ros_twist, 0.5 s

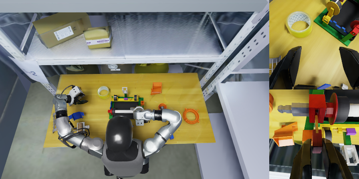R 264 -94 179, 51 -11 -86, 3 99 -11, 12. L 328 275 198, 37 -64 -67, -82 -57 10, 55. Camera -82 -38 1116, 46 -2 -89, 0 -100 2

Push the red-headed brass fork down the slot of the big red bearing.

right_twist: {linear: {x: -0.002, y: -0.001, z: -0.014}, angular: {x: 0.00, y: 0.00, z: 0.00}}
right_gripper: {position: 0.000}
left_twist: {linear: {x: 0.000, y: 0.000, z: 0.000}, angular: {x: 0.00, y: 0.00, z: 0.00}}
left_gripper: {position: 0.054}
